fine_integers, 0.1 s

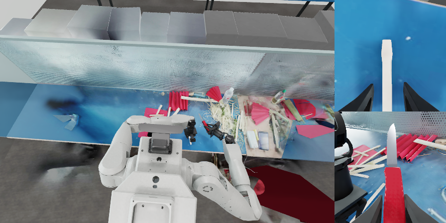R 440 -330 130, 65 72 -25, 69 -69 -22, 27. L 371 -208 13, -29 -6 -95, -19 98 0, 36. Camera -85 -45 1314, 47 3 -88, 6 -100 0
44018,-32985,13009,-19862,-6291,-13951,2673,37094,-20835,1326,2656,-28250,440,3630

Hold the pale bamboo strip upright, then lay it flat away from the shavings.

44018,-32987,12995,-19856,-6297,-13940,2166,36900,-20827,1120,2658,-28160,415,3083
